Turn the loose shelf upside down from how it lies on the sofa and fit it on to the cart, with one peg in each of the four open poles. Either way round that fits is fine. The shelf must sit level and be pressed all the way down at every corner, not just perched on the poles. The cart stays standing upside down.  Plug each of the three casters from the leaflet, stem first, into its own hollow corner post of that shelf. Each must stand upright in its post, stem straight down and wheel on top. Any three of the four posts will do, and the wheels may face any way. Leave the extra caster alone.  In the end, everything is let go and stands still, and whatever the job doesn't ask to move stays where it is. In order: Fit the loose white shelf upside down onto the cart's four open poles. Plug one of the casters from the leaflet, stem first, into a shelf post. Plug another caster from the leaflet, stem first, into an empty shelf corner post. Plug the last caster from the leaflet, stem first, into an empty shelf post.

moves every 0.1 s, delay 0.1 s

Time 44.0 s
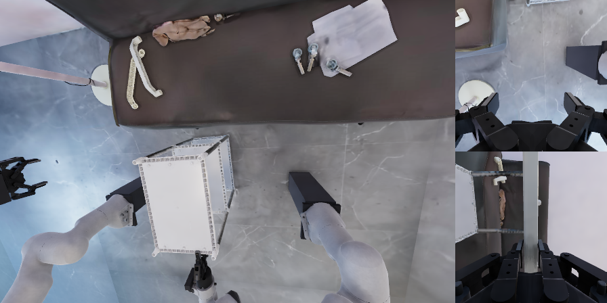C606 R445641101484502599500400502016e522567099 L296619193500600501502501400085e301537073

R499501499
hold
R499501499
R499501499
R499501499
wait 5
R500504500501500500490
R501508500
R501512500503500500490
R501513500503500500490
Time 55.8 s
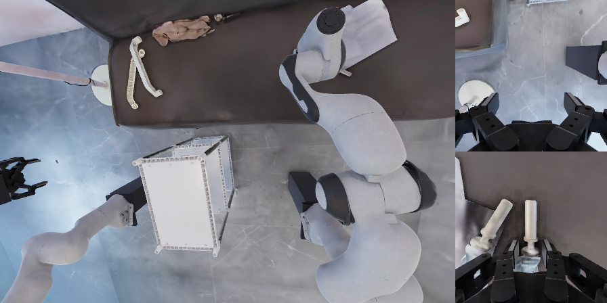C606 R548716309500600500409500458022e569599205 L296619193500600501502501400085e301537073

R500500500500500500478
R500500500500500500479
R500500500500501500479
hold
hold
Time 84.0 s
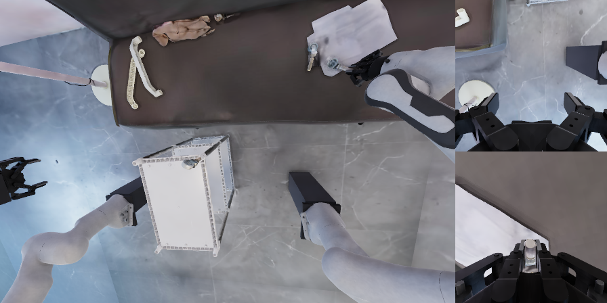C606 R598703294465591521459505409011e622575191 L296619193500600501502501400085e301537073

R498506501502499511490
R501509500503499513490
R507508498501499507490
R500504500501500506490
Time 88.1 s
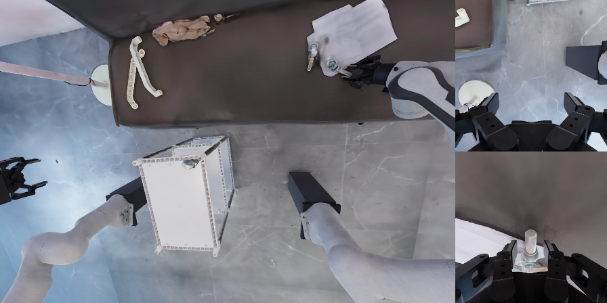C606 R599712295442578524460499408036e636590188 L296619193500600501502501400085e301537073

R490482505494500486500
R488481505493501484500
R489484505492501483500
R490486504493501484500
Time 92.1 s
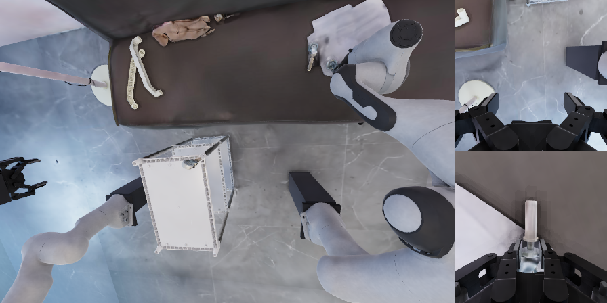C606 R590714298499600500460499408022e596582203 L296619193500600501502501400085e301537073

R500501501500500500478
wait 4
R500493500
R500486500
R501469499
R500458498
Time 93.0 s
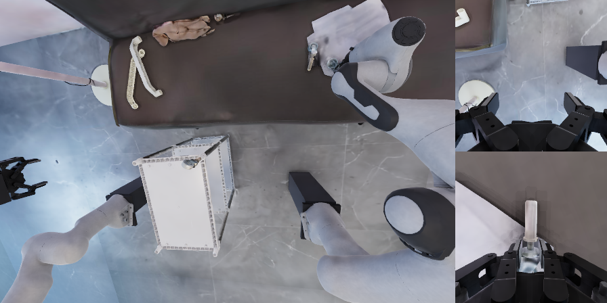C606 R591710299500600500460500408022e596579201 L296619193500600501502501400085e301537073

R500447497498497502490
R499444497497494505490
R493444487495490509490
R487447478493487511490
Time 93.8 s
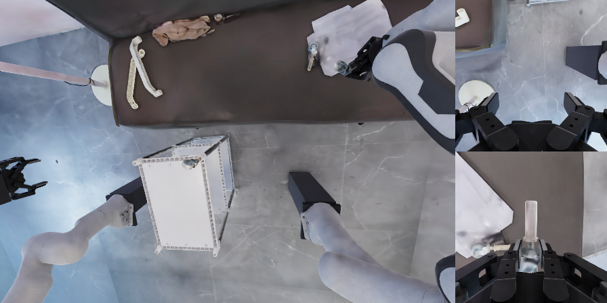C606 R581670283480596482490479403022e601557187 L296619193500600501502501400085e301537073

R476459463493486512490
R476460462493487512490
R476461462493487512490
R476461462493487512490
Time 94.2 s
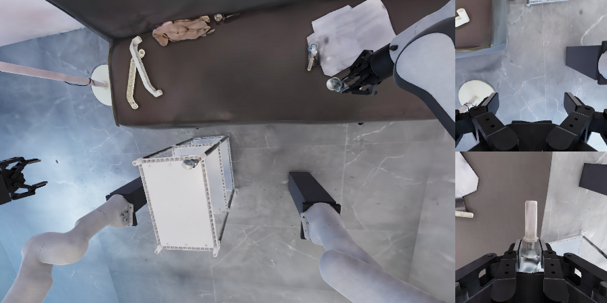C606 R571653268469589466515469406022e601549180 L296619193500600501502501400085e301537073

R476461463493487511490
R476461462493486511490
R476460462493486512490
R476460463493487512490
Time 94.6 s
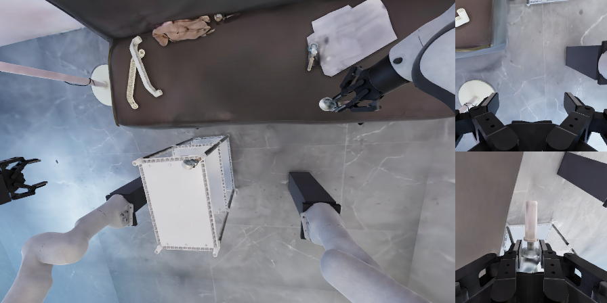C606 R561636252464579450539464415022e600544174 L296619193500600501502501400085e301537073

R487477479496493507490
R496493494
R501503501
R500501499
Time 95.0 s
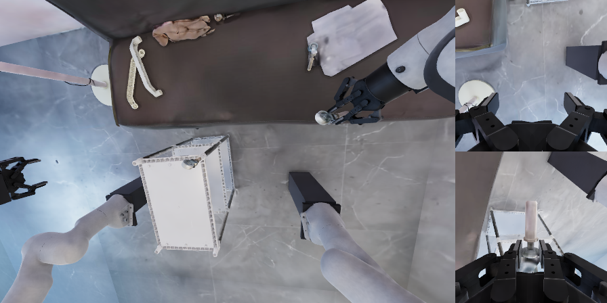C606 R558631247463575445546464419022e599542172 L296619193500600501502501400085e301537073

hold
R499499499
hold
hold
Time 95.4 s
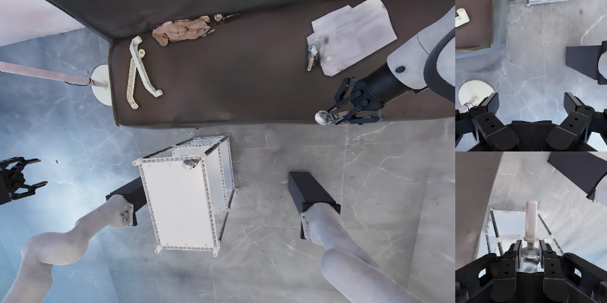C606 R558631247463575445547464419022e598543172 L296619193500600501502501400085e301537073

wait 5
R494500498500499501490e498500500
R478499491499497503490e493498499
R456499480498494506490e486496497
R436498468496492510490e479494495
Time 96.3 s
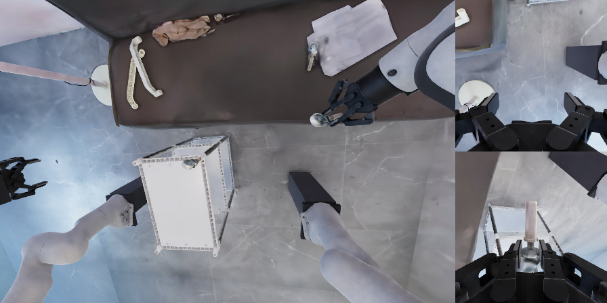C606 R549630243461572442552465422022e595542171 L296619193500600501502501400085e301537073

R423497457496491512490e474492492
R416496446495490514490e471491488
R411494432494489516490e468490483
R410492421492489517490e468490480
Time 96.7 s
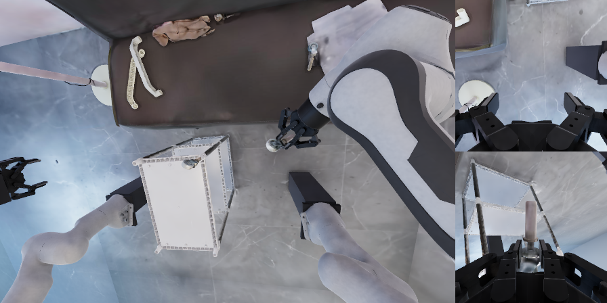C606 R513628219458558430571472435022e584539166 L296619193500600501502501400085e301537073

R415492412492491517490e470490476
R422490405491492517490e473490471
R432489400491494517490e477489467
R443488398491495516490e481490466
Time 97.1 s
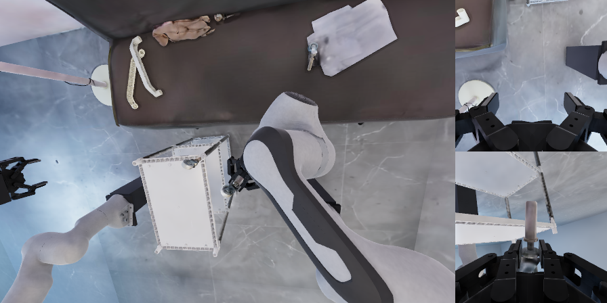C606 R480623179457536417585484449022e573535155 L296619193500600501502501400085e301537073

R455489400491497514490e487491465
R466489404491498513490e492492466
R476491411492499512490e497493468
R486493419492501510490e502494471
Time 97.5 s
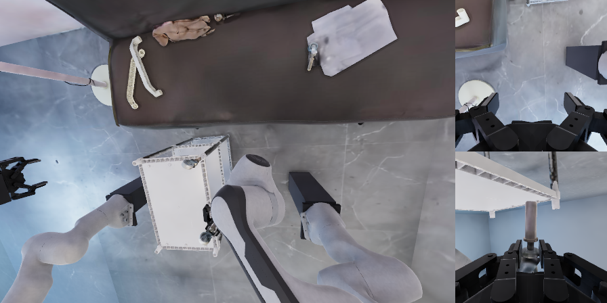C606 R465618137455516412589495454022e569531142 L296619193500600501502501400085e301537073

R493494429493502508490e505495474
R498495439494502507490e507496477
R501496450496502505490e507497482
R503498461496502504490e507498487
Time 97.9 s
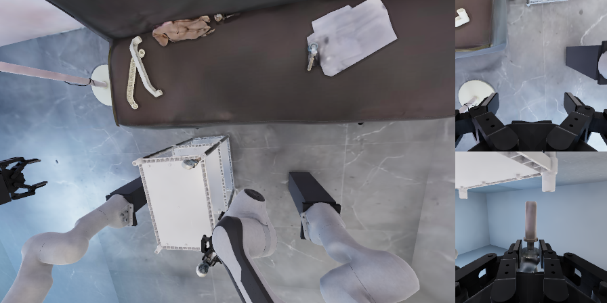C606 R464616111452503412588501452022e571530132 L296619193500600501502501400085e301537073

R504499472498501503490e506498492
R503499485e503499497
R500499496e501500499
hold
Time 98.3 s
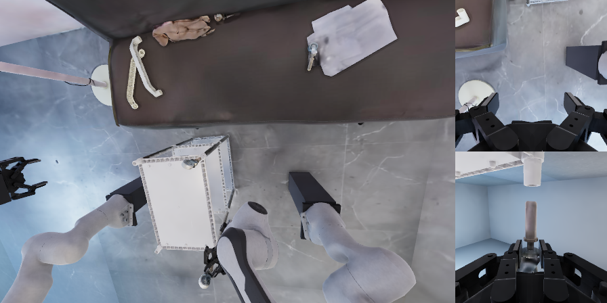C606 R465616103451500413587503451022e573529129 L296619193500600501502501400085e301537073

hold
hold
hold
hold
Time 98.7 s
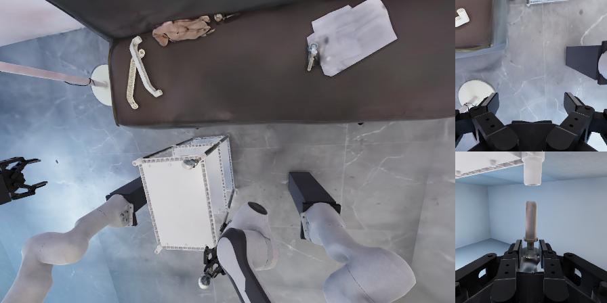C606 R465616103451500413587502451022e573529129 L296619193500600501502501400085e301537073

hold
hold
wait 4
R500506499
R500511498
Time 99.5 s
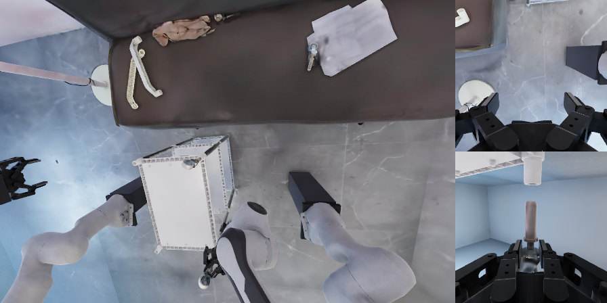C606 R465616103452500412588502452022e572529130 L296619193500600501502501400085e301537073

R500510499
R499507500
R499504500
R500507500
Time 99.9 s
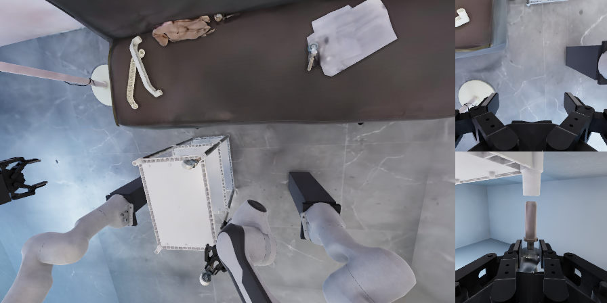C606 R465620102452500412588502452022e570530131 L296619193500600501502501400085e301537073

R500508500
R499505500
R499505500
R500506500
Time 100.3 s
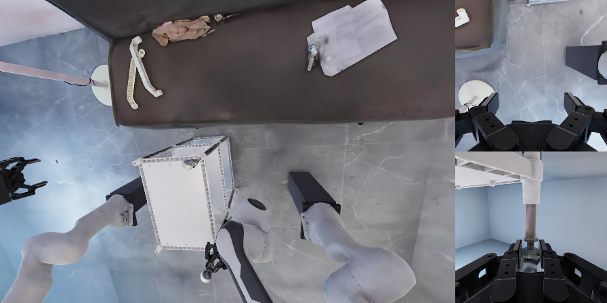C606 R465622102452500412588502452022e568530133 L296619193500600501502501400085e301537073

R500506500
R500503500
hold
hold
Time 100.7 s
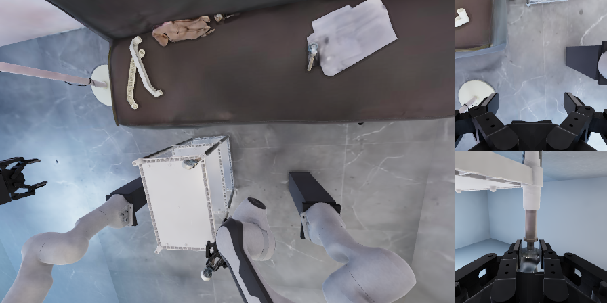C606 R465623103452500412588502452022e567531134 L296619193500600501502501400085e301537073

hold
R500503500
R500506500
R500509500
R500510499
R499508500
R499507500
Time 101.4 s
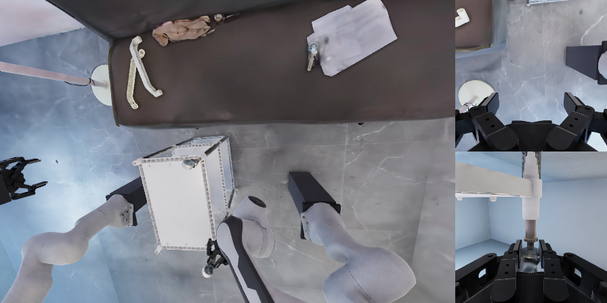C606 R465627102452500413587502452022e565531135 L296619193500600501502501400085e301537073

R499504500499500500520
R500502500499500500520
R500501500500501500520
R500500500500501500511
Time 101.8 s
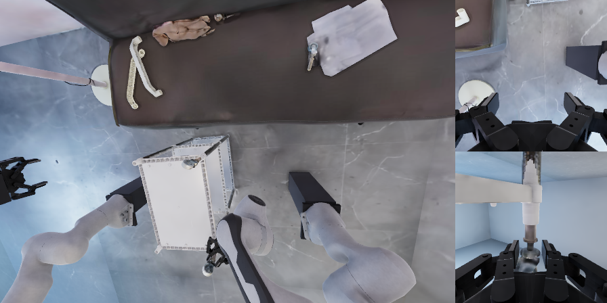C606 R465628102452499412587502452040e564532136 L296619193500600501502501400085e301537073

hold
hold
hold
hold
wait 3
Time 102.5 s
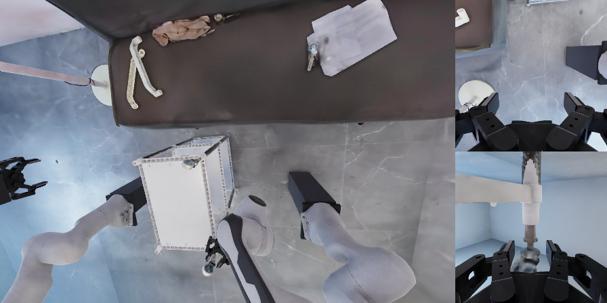C606 R465628102451499413587501451042e564532136 L296619193500600501502501400085e301537073

hold
R502502503500500500506
R503504506500500500506
R508503514
R512501520
R515497526
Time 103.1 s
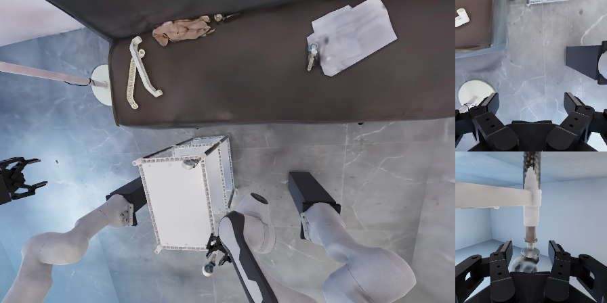C606 R467629107450500413587501450048e565531137 L296619193500600501502501400085e301537073

R516496525
R514484522500499500488
R513475519500499500488
R510463514500499500492
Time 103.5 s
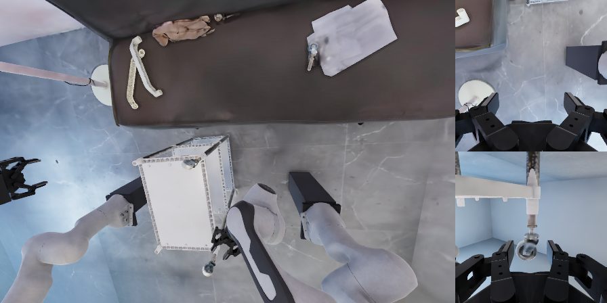C606 R472623117451499413587502451035e570530136 L296619193500600501502501400085e301537073

R508460509
R504452504499500496500
R502446501499502492500
R510447511499504487500
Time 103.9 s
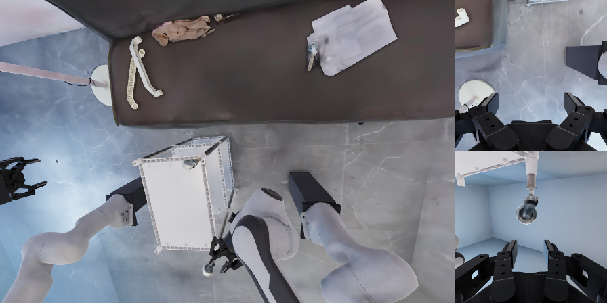C606 R474603120450501413587497450036e583528124 L296619193500600501502501400085e301537073

R520454522498506482500
R516478519498504489500
R506494505
R498508496
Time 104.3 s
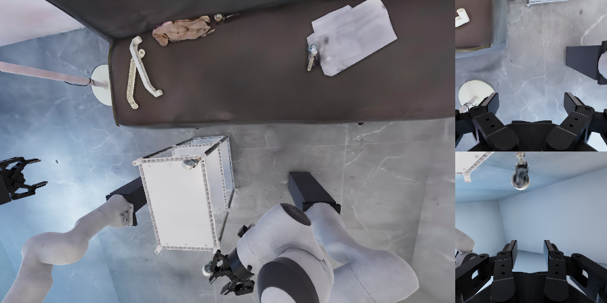C606 R479590125446507416582483446036e596530112 L296619193500600501502501400085e301537073

R498504501
R499499502
hold
hold
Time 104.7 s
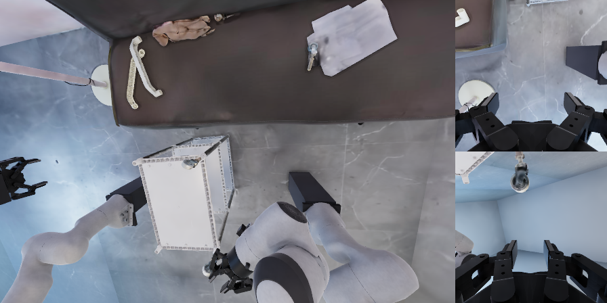C606 R479591125446507416582483446036e595529113 L296619193500600501502501400085e301537073

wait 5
R500500502e499500501
R498501507500500497500e496499504
R494502515499501494500e492498509
R491504524498503491500e489497514
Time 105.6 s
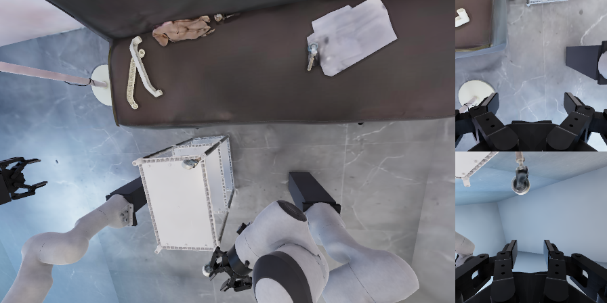C606 R478592128446509416581479445036e593529116 L296619193500600501502501400085e301537073

R489506533498504489500e486497518
R489509540498505487500e484497522
R487510548497506484500e481498526
R487514555497507482500e479499530
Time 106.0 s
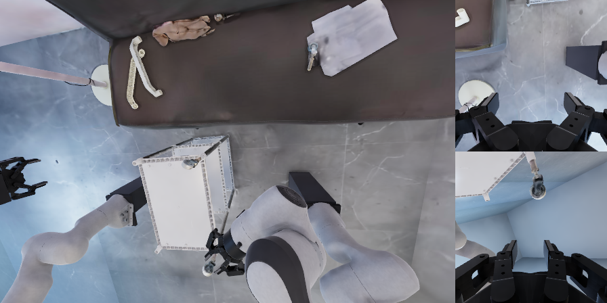C606 R473596144442517421571462440036e586528124 L296619193500600501502501400085e301537073

R489518563496509481500e477501533
R492522571496511479500e477504536
R496528577496512477500e477506539
R500531583496513476500e477510542
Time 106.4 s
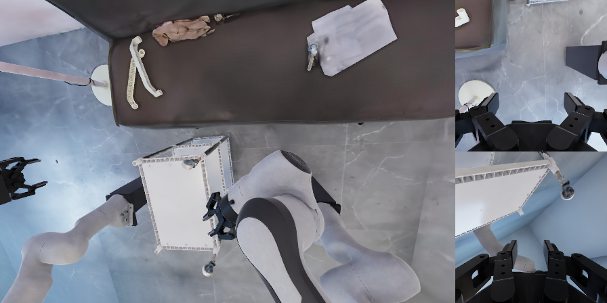C606 R469606174437532429544440433036e577530138 L296619193500600501502501400085e301537073

R505536588495515476500e477513544
R512541591495517475500e479517545
R519545594495519474500e482520546
R526547595496520473500e484524546
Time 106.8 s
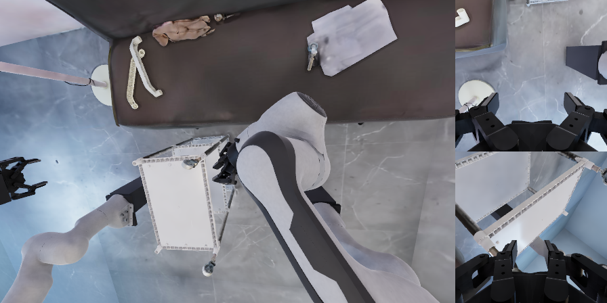C606 R474624213436552443501426433036e568537157 L296619193500600501502501400085e301537073

R533550594496521474500e486527545
R540552592497522474500e488531544
R547553590497523475500e491534543
R553553586498524475500e494536541
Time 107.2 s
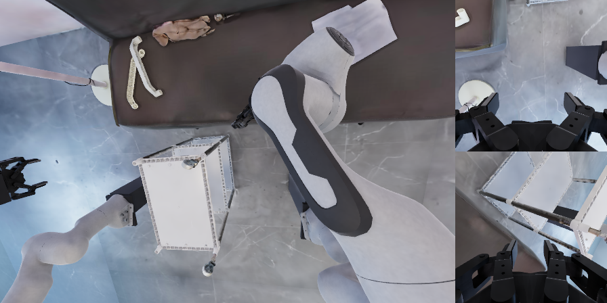C606 R491647252444573461451433445036e564549175 L296619193500600501502501400085e301537073

R557552580498524476500e497538538
R560550574500523477500e499539535
R561546568501522478500e501540532
R561544561502522479500e503540528
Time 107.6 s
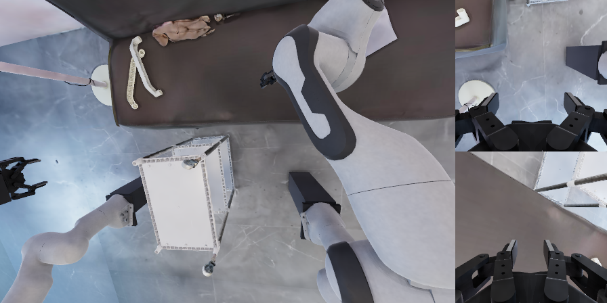C606 R518669284461589477416456470036e563565190 L296619193500600501502501400085e301537073

R559541554502521481500e504540525
R557537548503519483500e505539521
R553532542504517484500e506537518
R548527536504516485500e507533514
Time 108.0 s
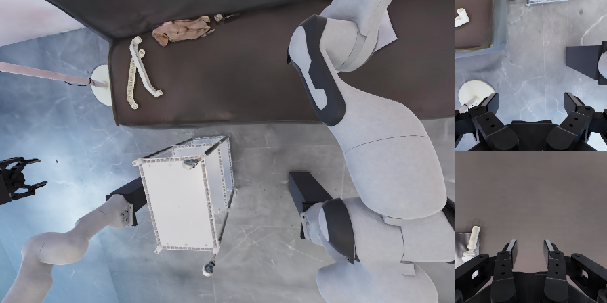C606 R543686305481598490402480495036e566581200 L296619193500600501502501400085e301537073

R542523530504514487500e506530512
R536520525504512490500e506527509
R530516520504509492500e505522507
R522511515503507493500e503517505
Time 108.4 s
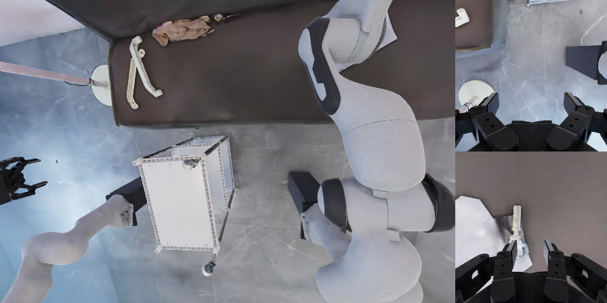C606 R560696315495600497401495513036e568592204 L296619193500600501502501400085e301537073

R514506511503505495500e502512503
R507502507502503497500e500506501
R502500504e500502500
R499498502
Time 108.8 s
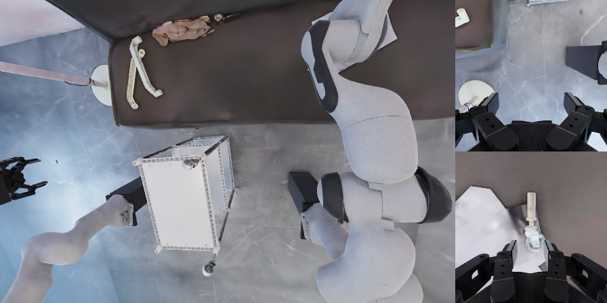C606 R564699318500600499402500517036e569596205 L296619193500600501502501400085e301537073

R498498501
R499498501
R499498501
R498498501
R498498501
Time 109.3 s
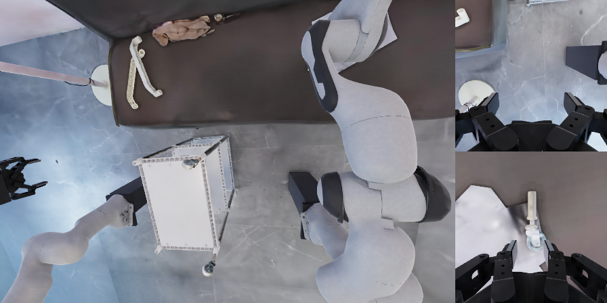C606 R564699318500600499402500518036e570596205 L296619193500600501502501400085e301537073

hold
hold
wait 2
R500510496
R499521492
